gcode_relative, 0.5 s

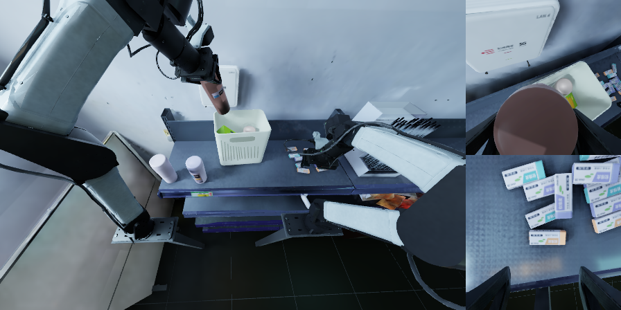R 213 -352 83, 20 -3 -98, -18 -98 0, 68. L 356 59 370, 57 -40 -72, -40 -90 18, 63. Camera -83 3 553, 61 -3 -79, -3 -100 2

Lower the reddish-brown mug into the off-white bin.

T1 G91 G1 X0.5 Y0.0 Z-0.2 A-0.1 B0.0 C0.1 S67.9
T2 G91 G1 X4.8 Y-19.6 Z-8.6 A-3.0 B1.1 C0.5 S44.6
